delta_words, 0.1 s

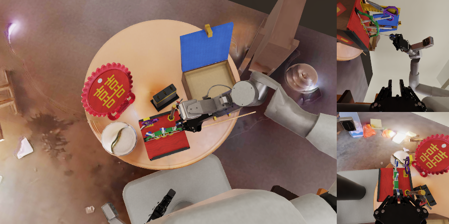R 36 940 188, -69 70 -19, -27 0 96, 6. L 10 921 -23, 57 1 82, -8 -100 6, 20. Camera 1176, 0 97 24, 100 0 0

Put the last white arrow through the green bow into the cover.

R left 2 down 10 near 1 tipaway 0 close 4 L right 0 open 1
